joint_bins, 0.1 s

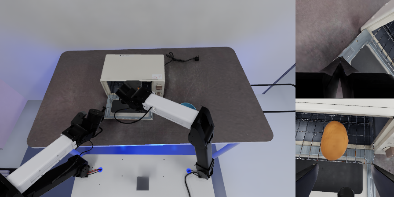R joints 56 109 98 -47 35 44, 349 28 172, 68 2 -73, 3 -100 0, 77. L joints -31 53 32 -28 -28 -72, 260 242 119, 74 12 -67, 56 -65 51, 0. Camera -108 -38 865, 54 1 -84, 0 -100 -2

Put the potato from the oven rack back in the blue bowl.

129 133 135 125 129 130 227 129 126 126 129 128 132 1
